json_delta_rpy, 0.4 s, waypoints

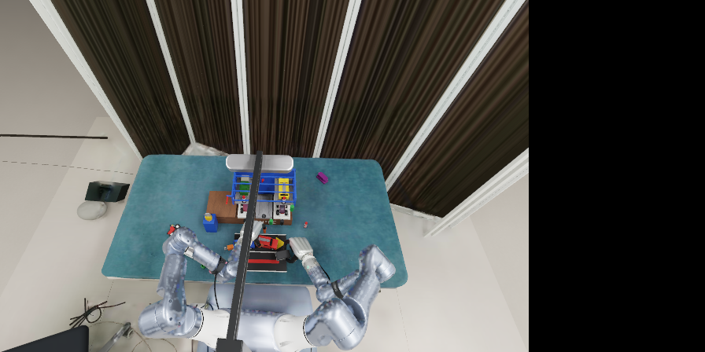R 315 -112 69, -17 72 -67, 97 24 0, 33, tips -22 96 109, -39 123 133, -34 77 77, -48 82 64, -65 80 58. L 387 -5 66, -8 -49 -87, 99 -15 0, 55, tips -4 91 126, 11 134 149, 13 82 72, 32 78 72, 49 80 66. Camera -93 -35 1273, 56 3 -82, 5 -100 0

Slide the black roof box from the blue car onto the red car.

{"right": {"position": {"x": 0.0, "y": 0.4, "z": 0.1}, "rotation": {"roll": -0.1, "pitch": 0.2, "yaw": -0.1}, "grip": 0.19, "thumb": {"thumb_x": -0.1, "thumb_y": -0.2, "thumb_z": 0.2}, "index": {"index_x": 0.0, "index_y": -0.1, "index_z": 0.0}}, "left": {"position": {"x": 1.0, "y": 11.4, "z": -2.8}, "rotation": {"roll": -0.1, "pitch": 0.1, "yaw": 0.3}, "grip": 0.59, "thumb": {"thumb_x": -0.1, "thumb_y": 0.9, "thumb_z": -0.9}, "index": {"index_x": 0.0, "index_y": -0.3, "index_z": 0.0}}}
